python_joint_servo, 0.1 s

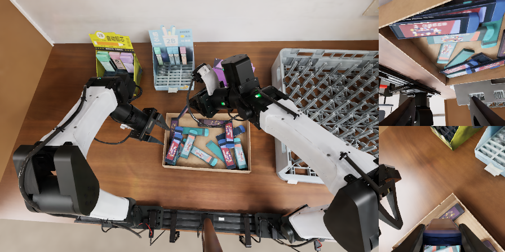R joints 30 95 71 -20 -32 0, 341 53 205, 26 77 -58, 76 -53 -38, 30. L joints 0 96 70 -77 36 -64, 247 152 138, -18 -60 -78, 94 -34 4, 45. Camera 40 10 750, 37 9 -93, 5 -100 -7
right.servo_j([0.527, 1.664, 1.232, -0.340, -0.563, -0.001])
right.gripper.move(0.030)
left.servo_j([-0.008, 1.681, 1.214, -1.343, 0.635, -1.112])
left.gripper.move(0.045)

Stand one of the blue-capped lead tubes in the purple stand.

right.servo_j([0.569, 1.623, 1.241, -0.382, -0.304, 0.174])
right.gripper.move(0.020)
left.servo_j([-0.077, 1.644, 1.207, -1.296, 0.517, -0.979])
left.gripper.move(0.044)
